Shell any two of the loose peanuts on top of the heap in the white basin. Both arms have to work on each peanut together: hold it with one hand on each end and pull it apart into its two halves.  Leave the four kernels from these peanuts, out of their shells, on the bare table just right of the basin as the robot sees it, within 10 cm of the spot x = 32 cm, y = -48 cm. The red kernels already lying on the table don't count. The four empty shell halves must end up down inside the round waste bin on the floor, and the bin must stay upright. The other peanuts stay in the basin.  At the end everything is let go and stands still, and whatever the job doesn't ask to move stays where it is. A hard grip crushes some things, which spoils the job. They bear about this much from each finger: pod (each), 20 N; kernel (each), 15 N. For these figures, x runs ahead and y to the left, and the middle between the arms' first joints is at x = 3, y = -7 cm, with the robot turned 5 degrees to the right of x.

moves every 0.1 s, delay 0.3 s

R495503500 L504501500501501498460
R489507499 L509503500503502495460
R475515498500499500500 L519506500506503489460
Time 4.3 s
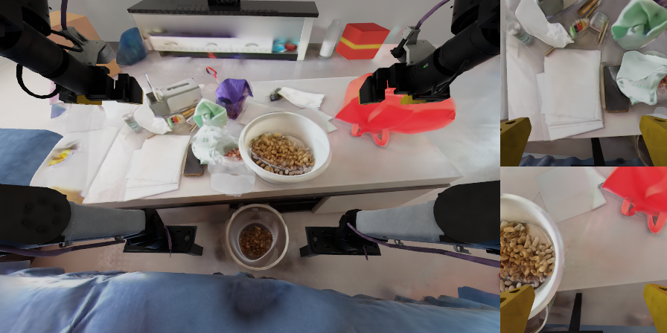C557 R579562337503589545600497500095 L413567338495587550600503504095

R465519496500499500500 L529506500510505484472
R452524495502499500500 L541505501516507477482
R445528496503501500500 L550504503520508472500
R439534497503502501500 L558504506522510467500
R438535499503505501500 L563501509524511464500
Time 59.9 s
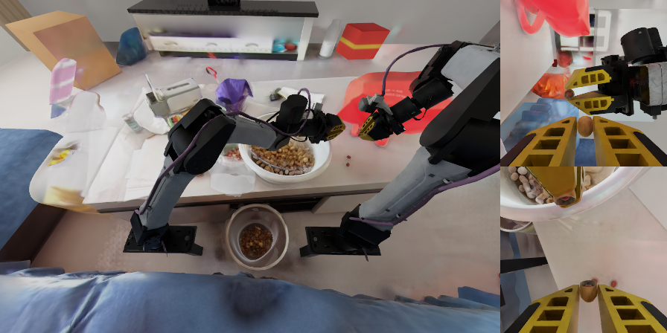C557 R587599342453588504531513594016 L573588341600505503505400506014

R528559543510516478500 L501475492520487500500
R528552543508514472500 L506476491529481504500
R527537544504509465500 L513480486538476510500
R527525542500507461500 L516485487542471514500
R528514541497505459500 L515490493545467516500
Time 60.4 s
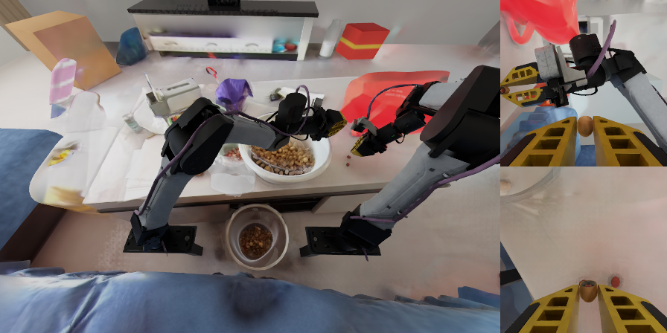C557 R592622344457590505549518585016 L574584341600501510502400496014

R529508538495504458500 L513490500547464517500
R529505537496504462500 L511487505548463517500
R527505532497504467500 L511491507548461518500
R524503528502504476500 L512505506546460520500
R522501527508504484500 L511513504545460522500
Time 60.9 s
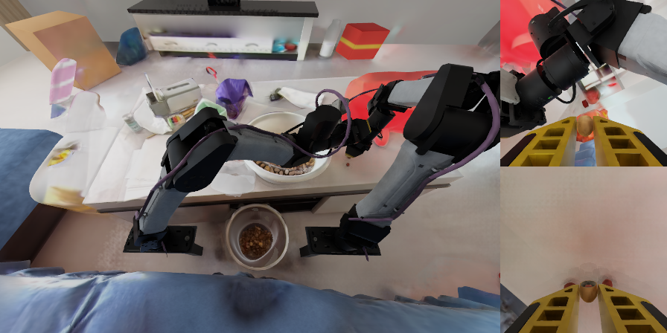C557 R592629347493599487555514582016 L584580332592502540523416451014

R522491526517505495500 L509520503544463523500
R522482527524506503500 L507521503542466523500
R525465525533508513500 L503532503536472521500
R526451523540509520500 L501545501529478520500
R523447524542508522500 L497560503519485517500
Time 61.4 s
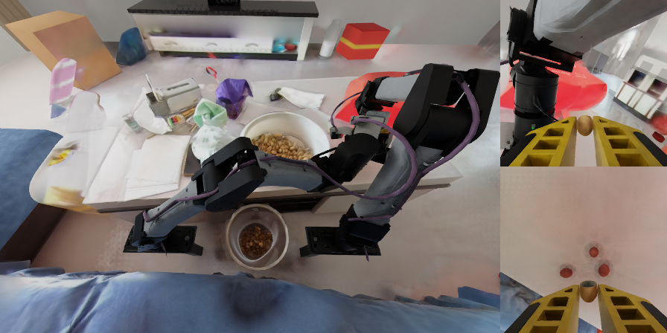C557 R595629345510596475559514580016 L593581330572487568557455431014

R518451525541506521500 L496569502512490513500
R512464529535502516500 L496570501503494511500
R511471533531500510500 L497568500497497509500
R511478536526498502500 L497558500488498511500
R514483536523497496500 L498552500482499514500
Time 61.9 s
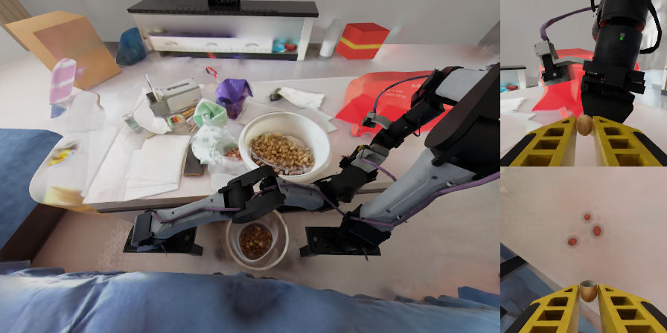C557 R603612339478597505572513568016 L595605331559478578579495439014

R517486535520497492500 L499547500475500519500
R519488534519498491500 L499538499471500522500
R521489533519499490500 L499516499470500521500
R521489533518499489500 L499502499471499519500
R522491531517499489500 L499499498475500517500
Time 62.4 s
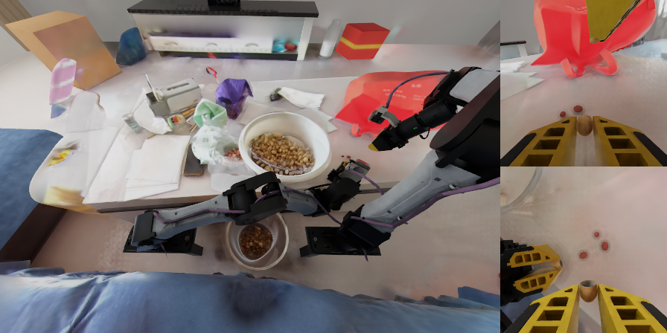C557 R601609340465593513570517569016 L594630332559503581581501441014

R521493528515500490500 L495504497478500516500
R518497524512500491500 L490505498485500513500
R515500519509500493500 L487504501491499510500
R513501515507500494500 L487493502497499507500
R510501511506500495500 L490467503501499501500
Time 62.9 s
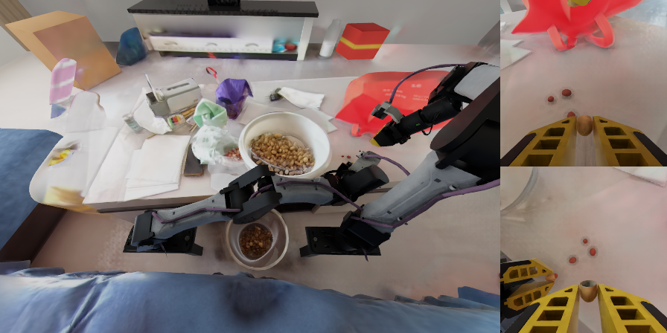C557 R602606343467592520570509571016 L596629329557532576580498440014

R507501508504500497500 L492437505506499496500
R504501505 L493412508510499491500
R501501501 L493404510512499488500
L492409512513498488500
L492433512510498491500
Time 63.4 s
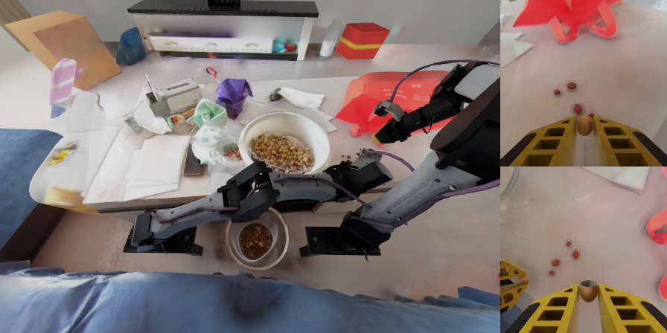C557 R605606348472592527570500571016 L594628328554541574580502440014

R499501499 L491454512508497494500
R499501499 L491476510505498498500
R499501499 L492486508503498499500
R499501499 L493486506502498499500
R499501499 L494482505502498498500
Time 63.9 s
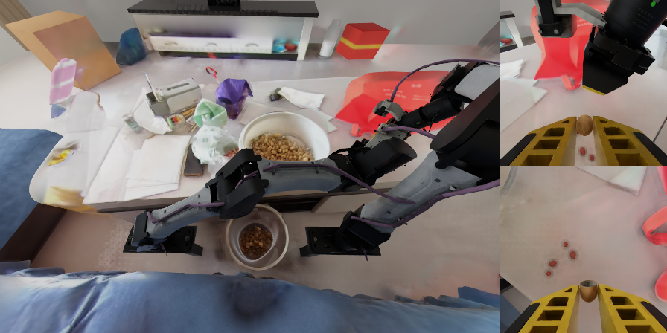C557 R606606348473592529570498571016 L594599331559523577580499440014

L494482505502498498500
R499501499 L494482505501498497500
L494483505501498497500
L495486504
L497492503
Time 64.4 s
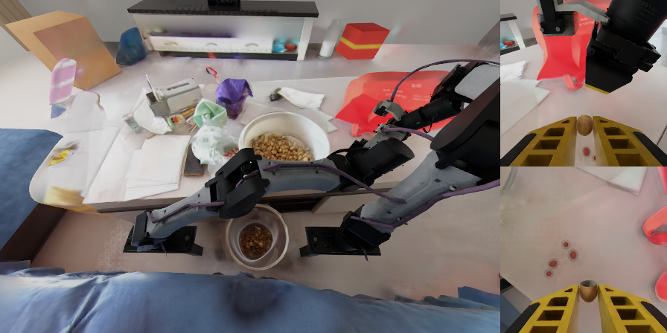C557 R606606348473592529570498571016 L593600331558523578580501440014

hold
L501507499
L501508499
L501507499
L501507499
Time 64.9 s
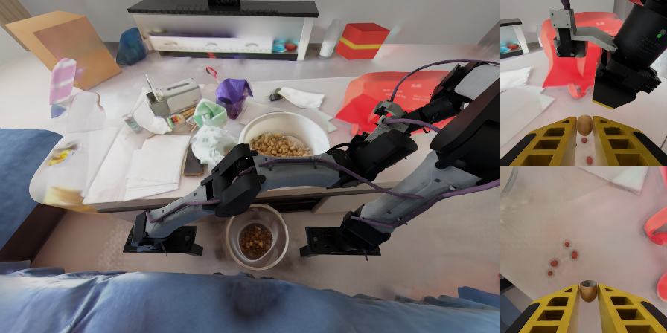C557 R606606348473592528570499571016 L592594333558520579581499441014

L501507499
L501507499
L501506499
L501506499
L501506499
L501506499
L501506499
L501505499
L501505499
L501505499
L501504499
L501504499
L498503497499502501500
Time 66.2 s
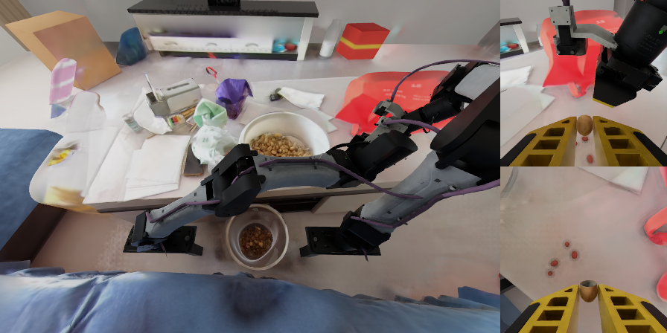C557 R606606348473592528570499571016 L592594333558520579581499441014

L495502496498502502500
L487498491497504503500
L481481486496506501500
R499499499 L471463479495509500500
R498499498 L466446475494511497500
R491494492499502499500 L457443467492514498500
R484490486499504499500 L451451462490516501500
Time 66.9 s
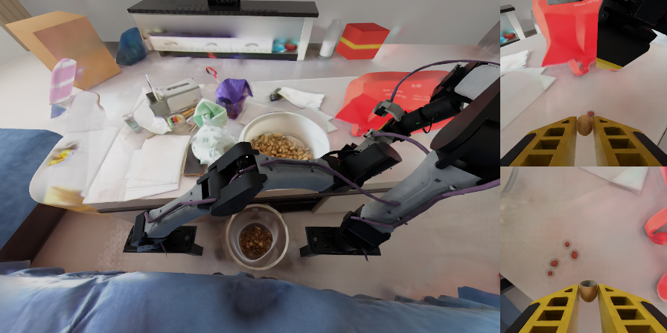C557 R606606348473592528570499571016 L586607330557531576579507438014

R472482475498506498500 L444467456489519505500
R463474467499508497500 L441479451488521509500
R453470460498507495500 L437489446488523512500
R448473454497506496500 L435493443488524514500
R446482449495503496500 L433501443488524516500
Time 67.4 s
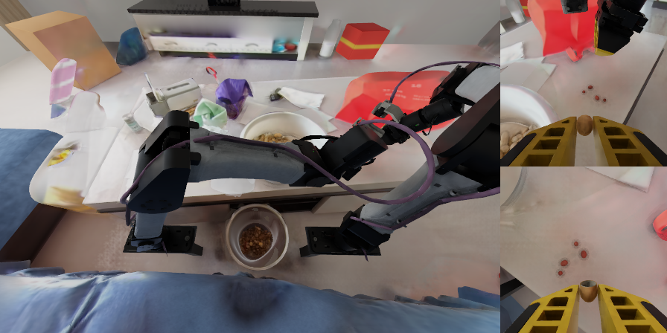C557 R603605345473592528572501569016 L569595320565542564569505427014

R445490446493500497500 L431509445489523518500
R444498444493495496500 L431522450489522520500
R444503444493492496500 L430533453490520523500
R446506444493490496500 L432544458491518525500
R449506446494490496500 L432550461491517525500
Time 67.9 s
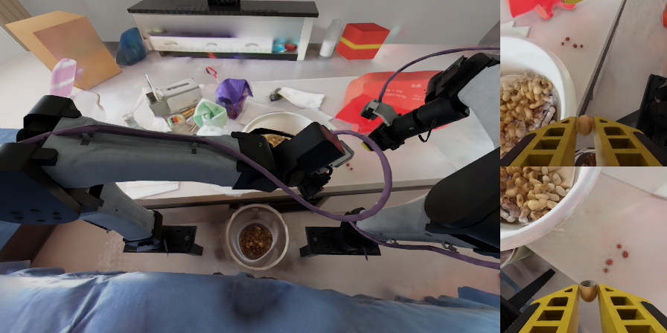C557 R579593328477593529573497569016 L539596297567565536545503411014

R458507453494493496500 L437551467492515524500
R465507459495495496500 L442548472493513522500
R479508471495500496500 L453538477495510518500
R488508480496502496500 L461530480496509514500
R498507490498505496500 L472519485497507509500
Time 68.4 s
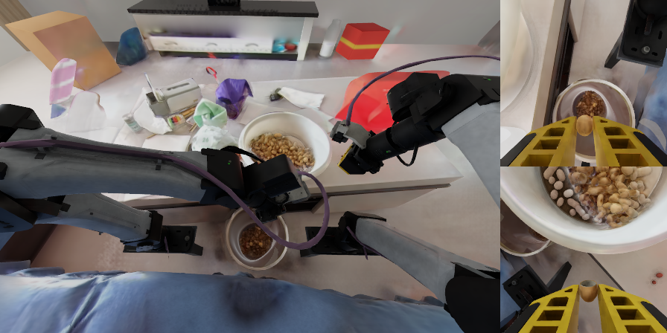C557 R555592308475595520557498582016 L512617283546587515525504403014

R502506495499505497500 L479512489497505506500
R505506497500504497500 L488504493498504503500
R505506498500503497500 L493499495499503501500
R505506498501502497500 L495497496
R504505498501501497500 L495497496
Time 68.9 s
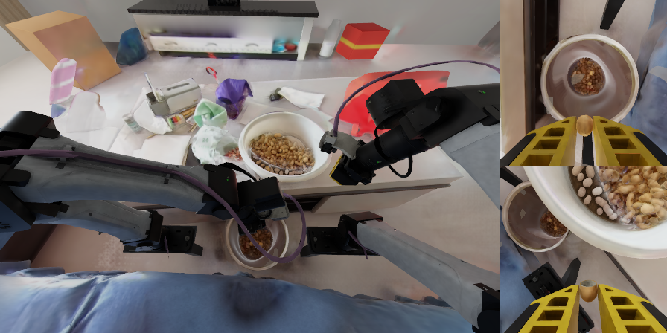C557 R549593302476596515555501583016 L498629277531595509517504402014

R503504499 L495497496
R502501501 L495497496
R501501502 L496496497
R500500502 L497496498
L499498499
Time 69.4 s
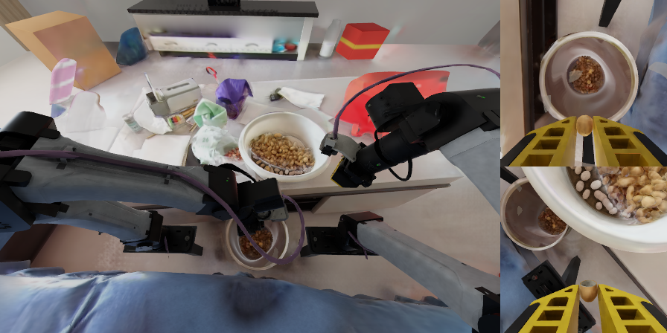C557 R550594301478596515557500582016 L498629277530595508516503401014

hold
hold
hold
hold
L499507500500500501500
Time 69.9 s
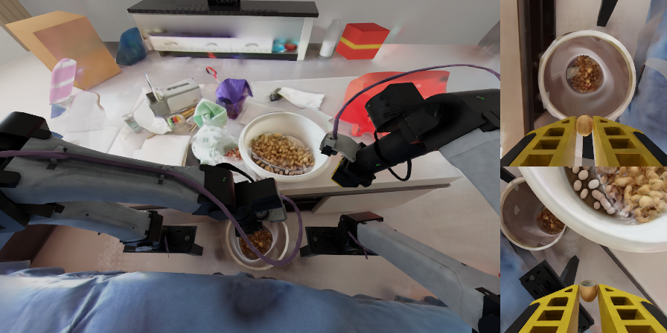C557 R550594301479596516557499582016 L497628276531595507515503401014

L499514501500500503500
L498531501499500506500
L500545502499500507500
L498566503499500510500
L499577504499500510500
L504584504499499507500
L507587505500499504500
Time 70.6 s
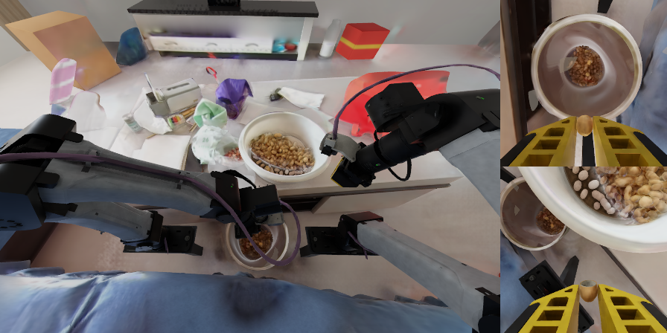C557 R550594301479596516557499582016 L494638276522597506514503401014

L512586505
L515586506501499496500
L517585506501499494500
L519584506501499492500
L523578507502499491500
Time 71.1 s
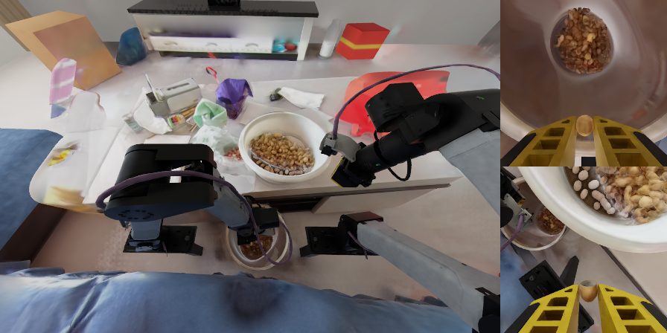C557 R550594301479596516557499582016 L488673275504600504513503401014

L522573507502499490500
L519563506501499492500
L514556505501499493500
L509544505501498495500
L505535505501498497500
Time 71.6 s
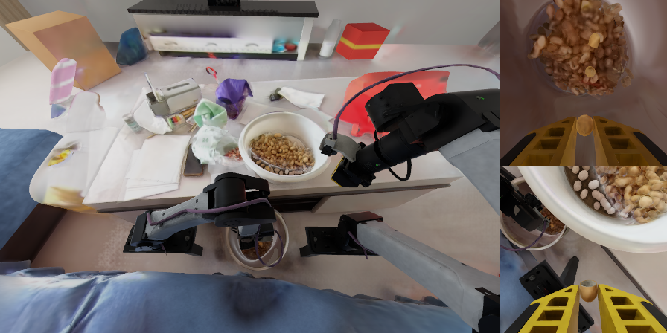C557 R550594301479596516557499582016 L489704275504600504512503401014

L501525504
L500519504
L497513503
L494510503
L493508503
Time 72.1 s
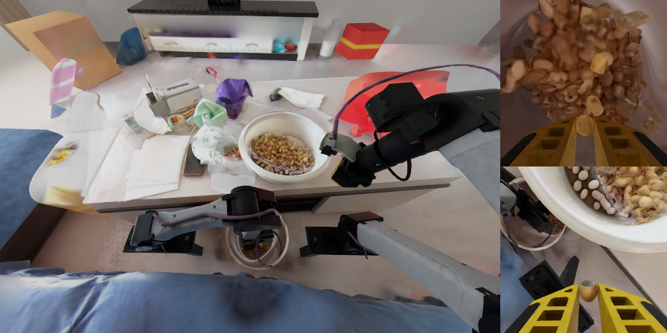C557 R550594301479596516557499582016 L493721276510599505512503401014

L492508503
L492508503
L492508503
L493507502
L496504501
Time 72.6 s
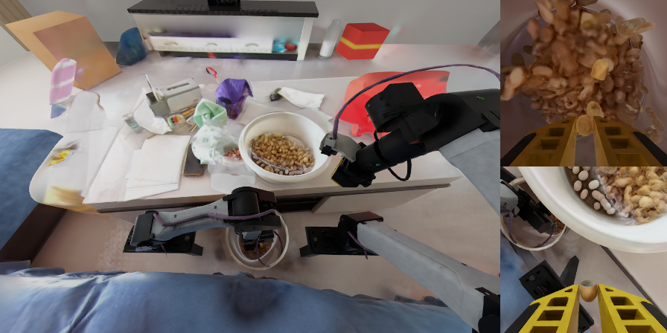C557 R550594301479596516557499582016 L494722276511599505512503401014

hold
hold
hold
hold
hold
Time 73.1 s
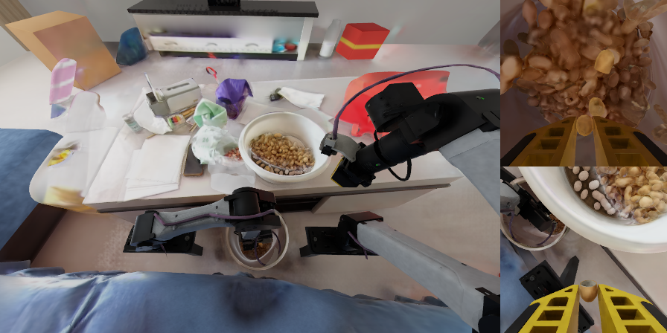C557 R550594301479596516557499582016 L492724276510599505513503401014

hold
L499500500500500500514
L499500500500500500514
L499500500500500500509
hold
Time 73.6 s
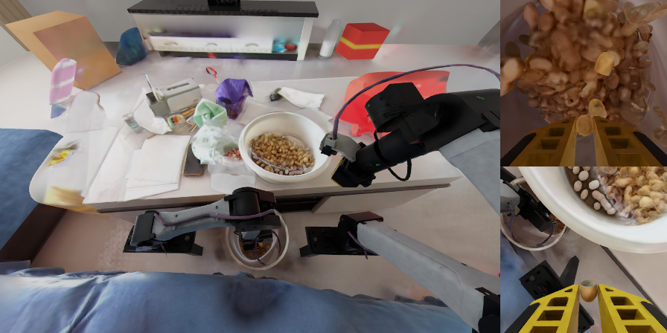C557 R550594301479596516557499582016 L492724276510599505514503401016

hold
hold
L499499500
L499498500
L500489500
